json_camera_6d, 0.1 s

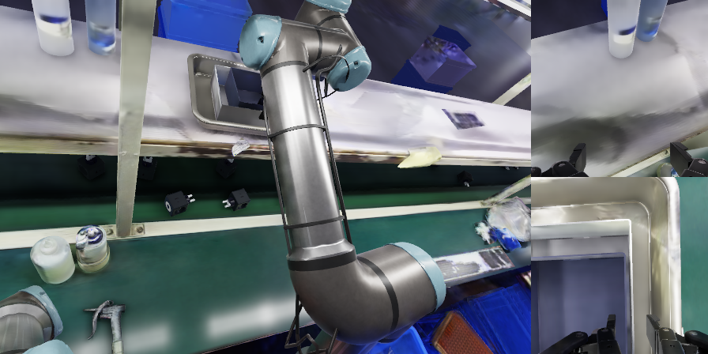R -6 -172 772, -40 48 78, 15 88 -46, 35. L -464 -186 425, -27 14 95, 93 28 23, 88. Camera 949, 38 -56 -74
{"right": {"position": [-0.006, -0.172, 0.772], "rotation": [0.907, 0.067, 0.416, 0.147, 0.875, -0.461], "gripper": 0.035}, "left": {"position": [-0.464, -0.186, 0.425], "rotation": [0.239, -0.949, 0.206, 0.932, 0.284, 0.227], "gripper": 0.088}}

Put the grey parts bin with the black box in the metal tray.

{"right": {"position": [0.016, -0.189, 0.733], "rotation": [0.907, 0.066, 0.415, 0.141, 0.883, -0.448], "gripper": 0.036}, "left": {"position": [-0.464, -0.186, 0.425], "rotation": [0.239, -0.949, 0.206, 0.932, 0.284, 0.227], "gripper": 0.088}}
